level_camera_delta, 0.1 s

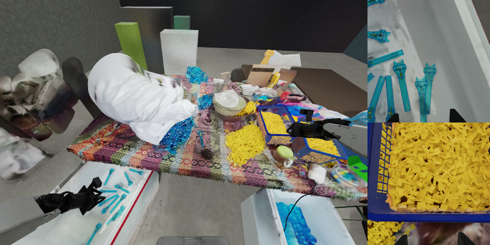R 583 517 430, 10 79 61, 99 0 -17, 34. L -422 714 165, 31 88 35, 75 0 -66, 35. Base. Camera 715, 0 72 69, 100 0 0

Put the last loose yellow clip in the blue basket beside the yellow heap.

R500500497500500500501 L500500500500500500501 B500500500
